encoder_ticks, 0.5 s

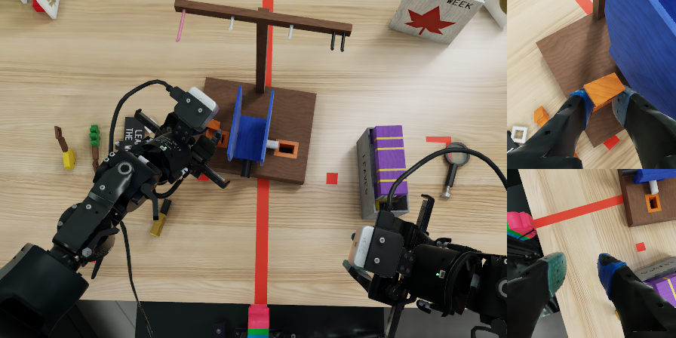R joints 18 88 -61 128 42 18 -16, 168 -117 193, 23 59 -77, 95 -31 4, 25. L joints -21 -32 45 79 -36 -8 30, 353 74 92, 55 -44 -71, -62 -78 1, 15. Camera 132 7 822, 22 0 -98, 1 -100 0
2252,3046,1354,3508,2529,2257,1864,25,1810,1690,2555,2943,1635,1958,2391,15

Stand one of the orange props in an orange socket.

2252,3046,1354,3508,2529,2257,1864,25,1811,1692,2563,2927,1650,1953,2358,0
